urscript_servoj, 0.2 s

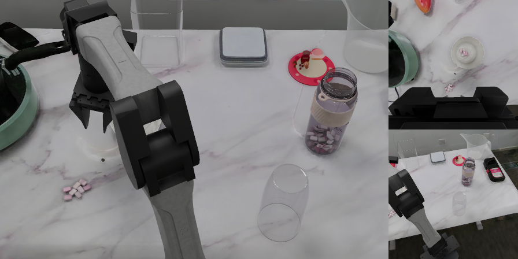R joints 8 113 107 -73 0 38, 377 82 143, 18 3 -98, -49 -87 -11, 33. Camera -285 103 941, 59 -19 -79, -31 -95 0
servoj([0.1464, 1.9791, 1.8710, -1.2806, 0.0032, 0.6640])
rq_move(141)

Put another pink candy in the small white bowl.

servoj([0.2975, 1.9492, 1.6931, -1.1988, -0.0002, 0.8187])
rq_move(137)
